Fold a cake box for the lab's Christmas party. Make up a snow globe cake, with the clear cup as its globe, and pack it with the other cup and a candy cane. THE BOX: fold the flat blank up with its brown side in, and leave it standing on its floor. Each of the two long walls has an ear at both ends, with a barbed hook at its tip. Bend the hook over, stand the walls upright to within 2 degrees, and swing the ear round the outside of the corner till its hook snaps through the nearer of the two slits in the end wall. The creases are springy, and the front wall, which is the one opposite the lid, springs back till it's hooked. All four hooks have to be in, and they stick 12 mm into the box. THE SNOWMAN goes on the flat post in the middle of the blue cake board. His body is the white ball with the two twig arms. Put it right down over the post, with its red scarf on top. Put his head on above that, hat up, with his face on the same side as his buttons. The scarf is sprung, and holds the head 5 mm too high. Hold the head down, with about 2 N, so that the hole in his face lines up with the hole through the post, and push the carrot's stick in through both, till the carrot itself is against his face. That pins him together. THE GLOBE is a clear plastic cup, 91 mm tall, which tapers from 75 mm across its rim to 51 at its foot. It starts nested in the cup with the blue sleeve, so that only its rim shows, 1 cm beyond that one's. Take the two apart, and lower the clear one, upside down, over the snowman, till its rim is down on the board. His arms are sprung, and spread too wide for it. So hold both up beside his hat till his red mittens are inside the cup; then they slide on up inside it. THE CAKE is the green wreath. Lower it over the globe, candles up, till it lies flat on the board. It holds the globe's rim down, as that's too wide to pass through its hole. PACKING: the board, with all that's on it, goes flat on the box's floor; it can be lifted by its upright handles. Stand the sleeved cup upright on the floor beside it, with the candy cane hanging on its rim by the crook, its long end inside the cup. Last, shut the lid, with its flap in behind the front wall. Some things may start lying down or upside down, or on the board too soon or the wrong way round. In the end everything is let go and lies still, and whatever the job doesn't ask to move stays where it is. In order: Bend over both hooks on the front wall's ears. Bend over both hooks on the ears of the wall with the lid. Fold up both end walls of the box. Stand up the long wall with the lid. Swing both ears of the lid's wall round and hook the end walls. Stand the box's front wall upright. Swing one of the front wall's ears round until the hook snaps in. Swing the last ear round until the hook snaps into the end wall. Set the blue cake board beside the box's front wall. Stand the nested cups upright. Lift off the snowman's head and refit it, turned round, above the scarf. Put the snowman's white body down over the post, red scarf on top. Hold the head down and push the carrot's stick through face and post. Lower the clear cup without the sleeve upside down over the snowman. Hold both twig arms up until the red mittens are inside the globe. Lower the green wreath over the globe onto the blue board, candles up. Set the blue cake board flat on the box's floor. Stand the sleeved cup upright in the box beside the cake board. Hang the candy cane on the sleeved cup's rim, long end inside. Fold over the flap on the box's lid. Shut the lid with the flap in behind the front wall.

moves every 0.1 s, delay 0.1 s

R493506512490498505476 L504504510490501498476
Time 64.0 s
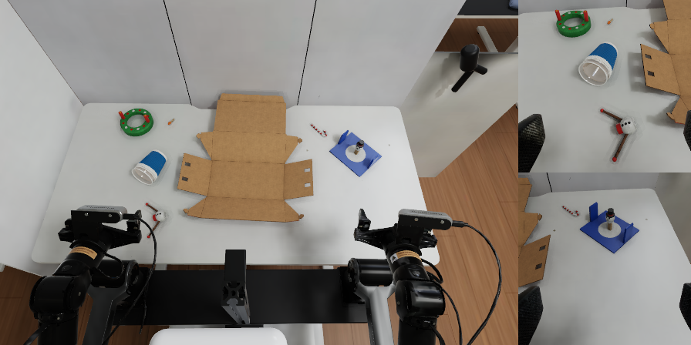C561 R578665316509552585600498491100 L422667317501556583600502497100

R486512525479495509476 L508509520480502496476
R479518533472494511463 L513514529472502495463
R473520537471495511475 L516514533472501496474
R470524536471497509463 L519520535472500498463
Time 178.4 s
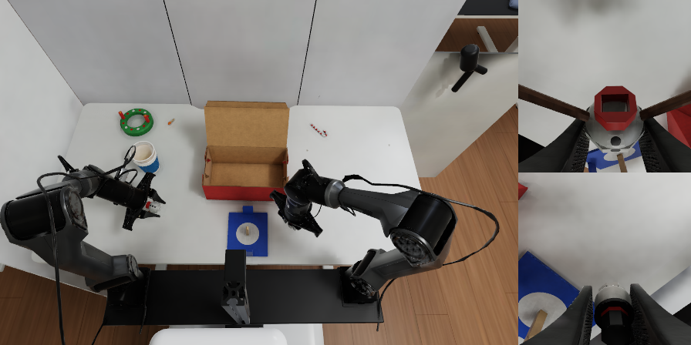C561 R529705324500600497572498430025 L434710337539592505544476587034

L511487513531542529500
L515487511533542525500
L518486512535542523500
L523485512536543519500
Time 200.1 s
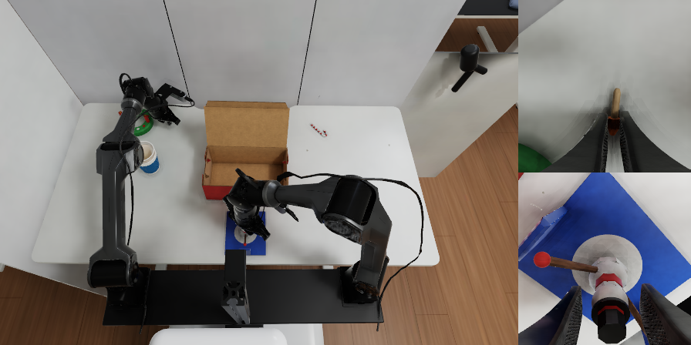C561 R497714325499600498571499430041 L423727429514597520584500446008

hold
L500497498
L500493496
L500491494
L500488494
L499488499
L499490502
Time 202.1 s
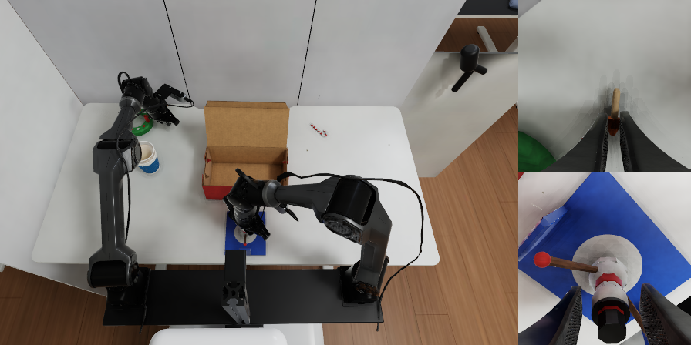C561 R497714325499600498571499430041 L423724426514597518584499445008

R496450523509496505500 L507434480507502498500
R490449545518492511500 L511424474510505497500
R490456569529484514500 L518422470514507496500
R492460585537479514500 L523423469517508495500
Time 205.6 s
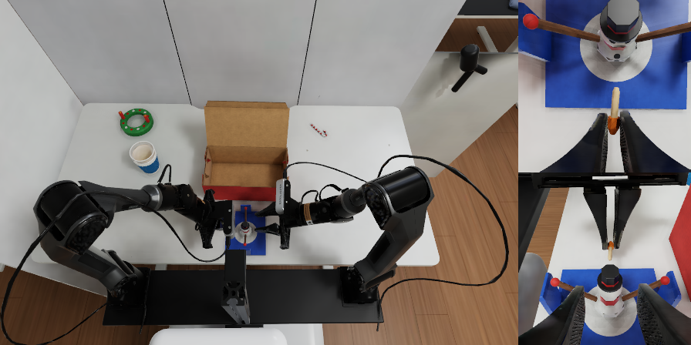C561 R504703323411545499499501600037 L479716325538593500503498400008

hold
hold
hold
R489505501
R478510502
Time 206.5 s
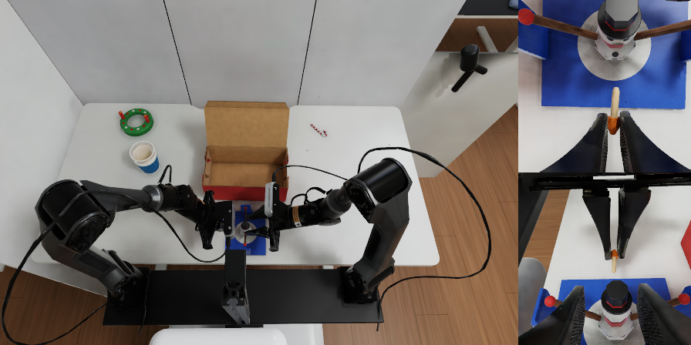C561 R496708323410544498499502600037 L479716325537593499504498400008

R496499503502500501495
R498498503501500500495
R498498503501500500490
R498499503501500500490
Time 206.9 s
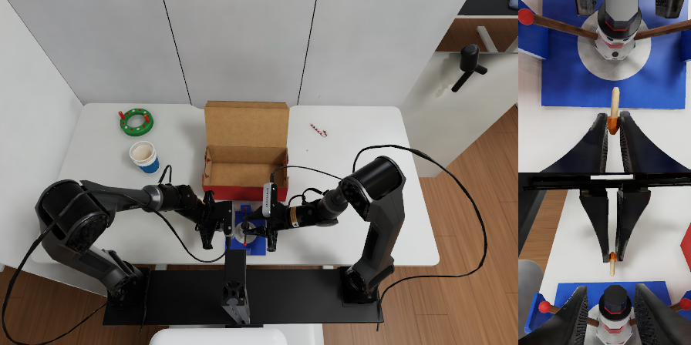C561 R495708323410544499500502600029 L479716325537593499504498400008

R499499502501500500490
R499499502501500500490
R499499502501500500490
R499499502501500500492
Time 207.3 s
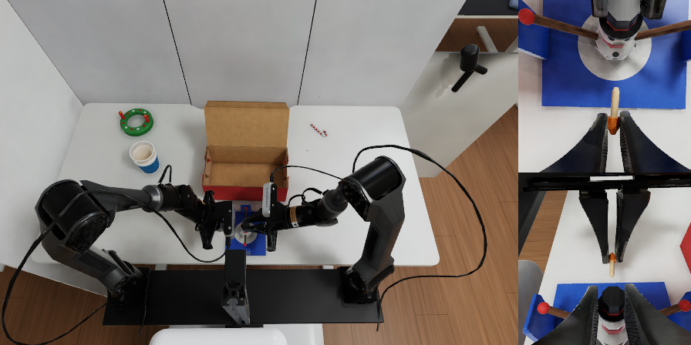C561 R495708323410544499500502600016 L479716325537593499504498400008

R499499502501500500493
R499499502501500500495
R499499502501500500495
R499502502501500500505
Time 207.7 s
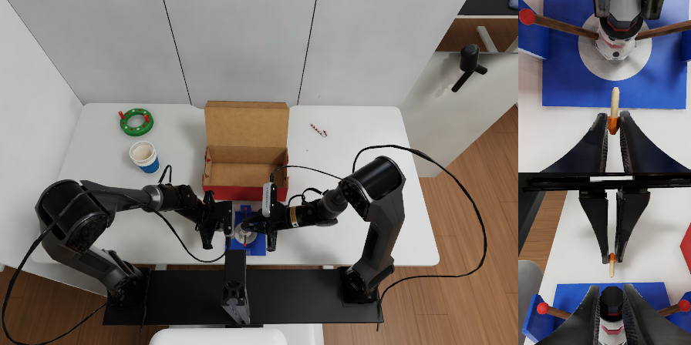C561 R495708323410544499500502600015 L479716325537593499504498400008

R499504502
R500506502
R500508501
R501510501
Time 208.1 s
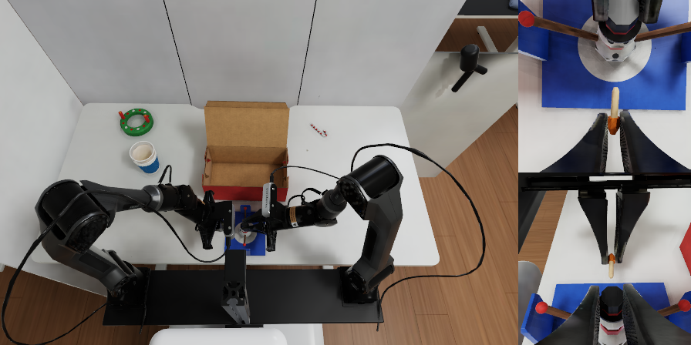C561 R495708323410543499499501600015 L479716325537593499504498400008

R501510501
R501508501
R502508501
R502508501
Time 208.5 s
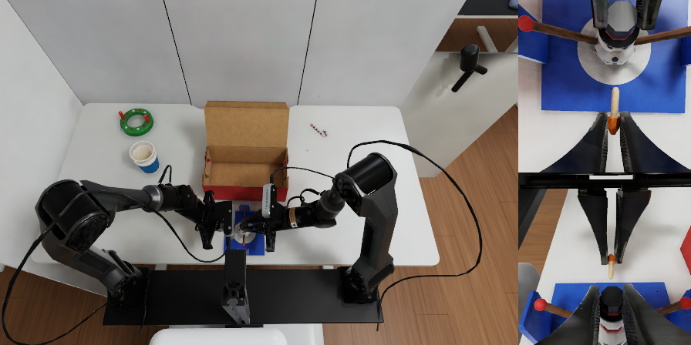C561 R494709323409541499499500600015 L479716325537593499504498400008

R503508501499500497500
R503508501499500497500
R503508501499500497500
R503508500500500497500
R503508500500500497500
R503508500500500497500
R503508500499500496500
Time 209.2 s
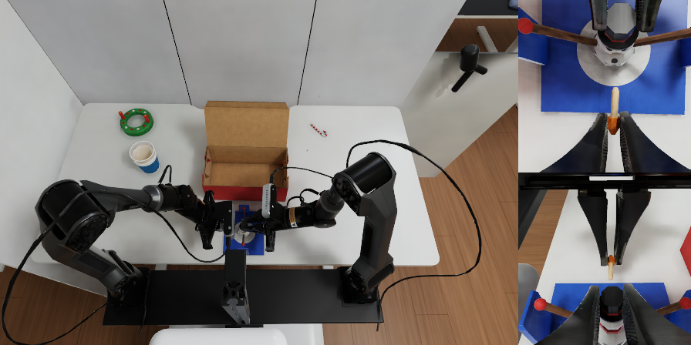C561 R494709324409541499499500600015 L479716325537593499504498400008

R503508500499500496500
R503508500499500496500
R503508500499500496500
R503508501499500496500
R504508501499500496500
R504508501499501496500 L503499500500497499500
R503508500499500496500 L506499500500494497500
R503508500499500496500 L508499500500495498500
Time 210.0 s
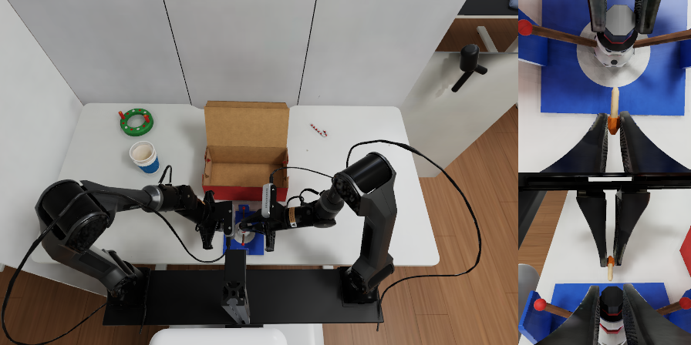C561 R494709324409541499499500600015 L480716324538592500506498400008

R504509500499500496500 L509499501500497498500
R504508501499500496500 L508499501
R504508501499500496500 L509498502
R503508500499500496500 L508497503
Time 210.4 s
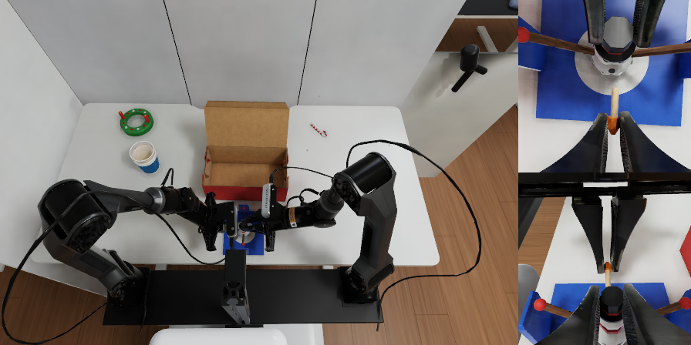C561 R494709324409541499499500600015 L481717324539592500508497400008

R503508500500500496500 L506497504
R504508500500500496500 L504498504
R504508500499500496500 L504498504
R504509500499500496500 L504497504
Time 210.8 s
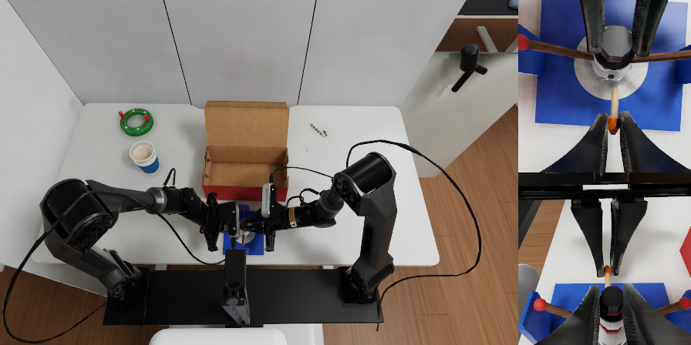C561 R494709324409541499499500600015 L482717324539592500508497400008

R504509500499500496500 L504497504
R503508500499500496500 L504497503
R503508500499500496500 L504497503
R504509500499500496500 L503497503
R504508500499500496500 L503497504
R504508500499500496500 L503497504
R504509500499500496500 L503497504
R504509500499500496500 L503497504
R503508500499500496500 L503497504
R503508500499500496500 L503497503
R504509500499500496500 L501498502
R504509500499500496500
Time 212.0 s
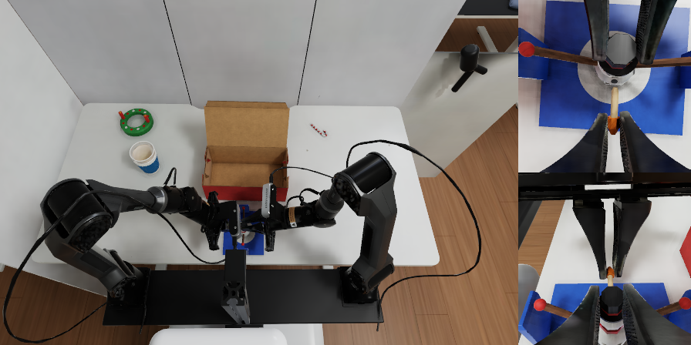C561 R494709324409541499499500600015 L483716324540592501509497400008

R504508500499500496500
R504508500499500496500
R504508500499500496500 L502499501
R503508500499500496500 L504499501
R504509500499500496500 L506499501
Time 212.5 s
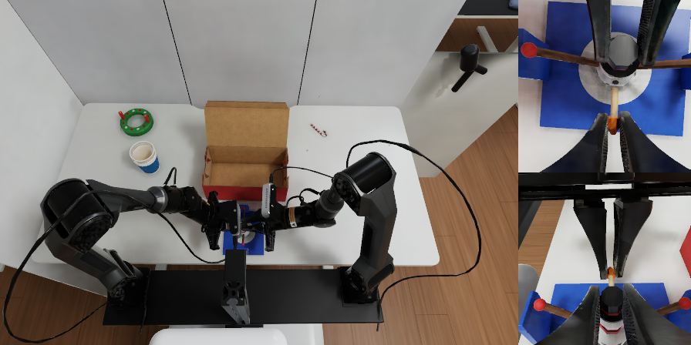C561 R494709324409541499499500600015 L483716325540592502509498400008

R503508500500500497500 L506500499
R503508500500500497500 L507501499
R503508500500500497500 L508501499
R504508499500500497500 L509501499
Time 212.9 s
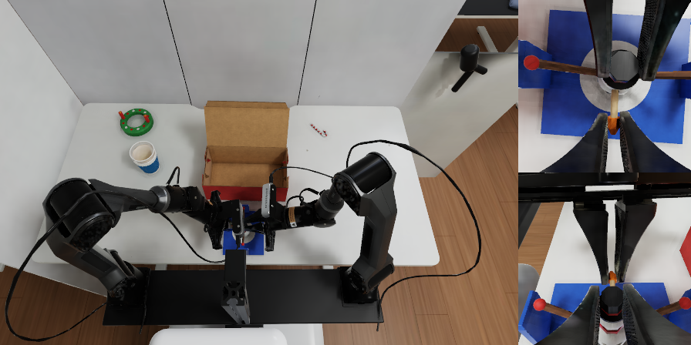C561 R494709324409541499499500600015 L485716325540592501509497400008

R503508499500500497500 L510500500
R503507499500500497500 L512500500
R503507498499500497500 L513500501
R503507499499500497500 L508500501
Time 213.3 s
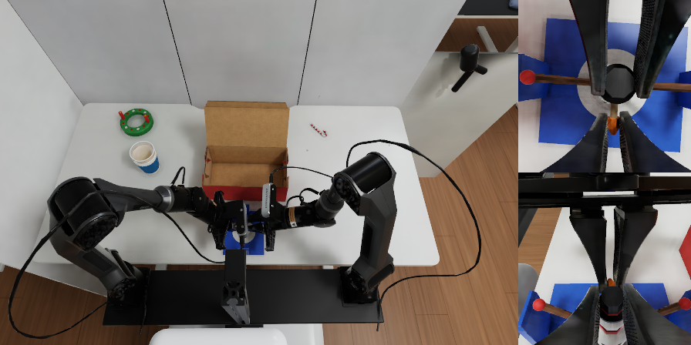C561 R494709324409541499499500600015 L488716324540592501509497400008

R503507499499500497500 L505500501
R503507498499500497500 L505501501
R503507499499500497500 L505501501
R503507499499500497500 L505500501
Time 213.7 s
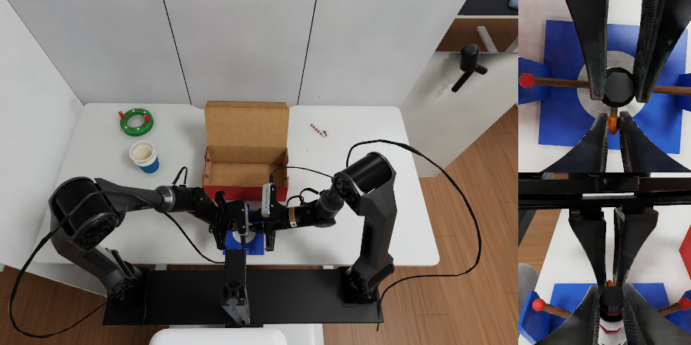C561 R494709324409541499499500600015 L488716324539592501509497400008

R503507498499500497500 L505500501
R503507499499500497500 L505501501
R503507499499500497500 L505501501
R503507499499500497500 L505500501
R503507499499500497500 L505500501
R503507499499500497500 L505501501
R503507499499500497500 L505501501
R503507499499500497500 L505500501
R503507499499500497500 L505500501
R503506499 L505500501
R503506499 L505501501
R503506499 L505500501
R502506499 L504500501
R502506499 L504500500
R502506499 L504500500
R502506499 L504500501
R502506499 L504501501
R502506499 L502500501
R502506499 L500499501
R502506499 L500499501500500500514
R502506499 L500500501500500500513
R502505499 L500500500500500500508
R502505499 L498501499
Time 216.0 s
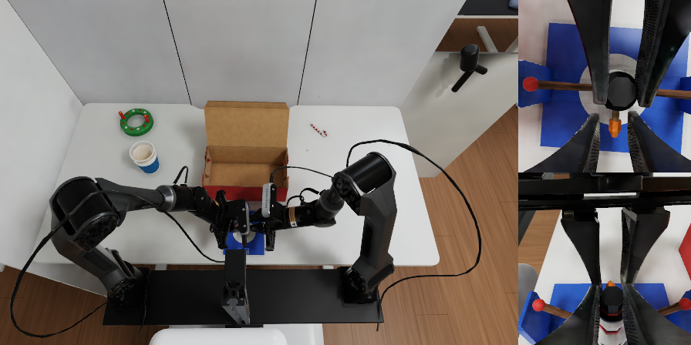C561 R494709324409541499499500600015 L489716325539592501509497400019

R502505499 L498501499
R502505499 L498501499
R502505499 L493502499
R502505499 L488504500
R502505499 L484506499
R502505499 L481507499
R502505499 L487504499
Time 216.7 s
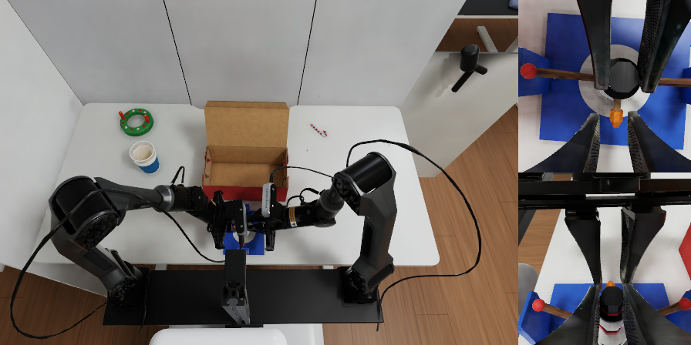C561 R494709324409541499499500600015 L485717325539592501509497400019

R502505499 L492501499
R502505499 L496499499500500500495
R502505499 L496499499500500500495
R502504499 L497499499500500500491
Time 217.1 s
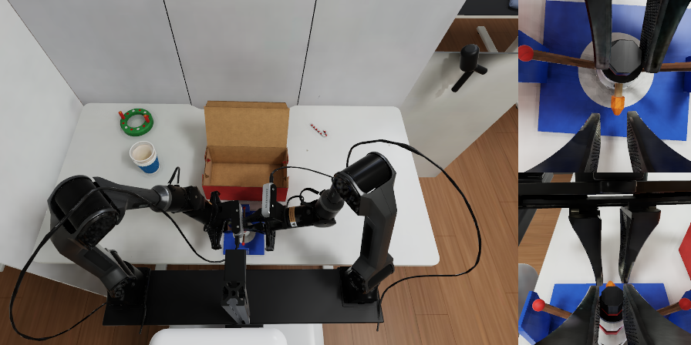C561 R494709324409541499499500600015 L484718325539592501508497400016

R502505499 L497499499500500500492
R502505499 L497499499500500500494
R502505499 L497499499500500500495
R502505499 L497499499
